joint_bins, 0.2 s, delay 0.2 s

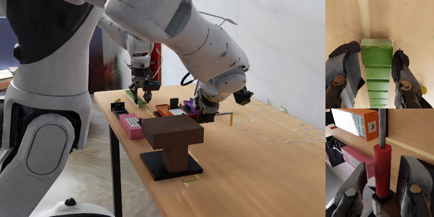R joints -19 -18 -6 -100 38 3 41, 351 -198 114, 11 70 -71, -3 -71 -71, 37. L joints 32 -31 -3 -104 51 -35 -57, 311 284 29, 1 1 -100, -100 1 -1, 34. Camera -75 -1043 442, 33 89 -31, 94 -34 0

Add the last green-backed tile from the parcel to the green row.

128 128 128 127 127 130 127 0 128 128 128 128 128 128 127 106
